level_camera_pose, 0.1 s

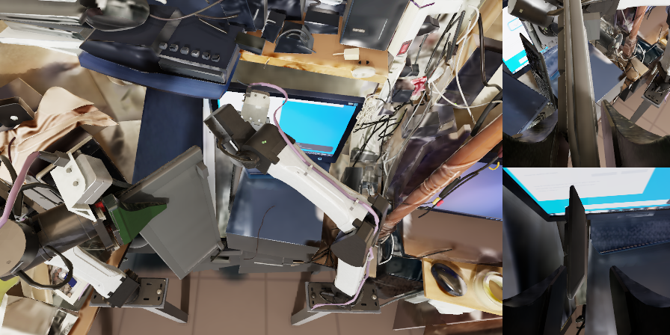R 4 614 474, 8 54 84, 98 10 -16, 40. L -143 416 199, 78 18 60, 61 1 -79, 26. Camera 911, 2 85 53, 100 -3 0
R501654368508554584598510484040 L464604300578518560561501421026

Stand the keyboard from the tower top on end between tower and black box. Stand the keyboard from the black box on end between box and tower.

R512649363502555583600506493041 L465604300576518562563501422000
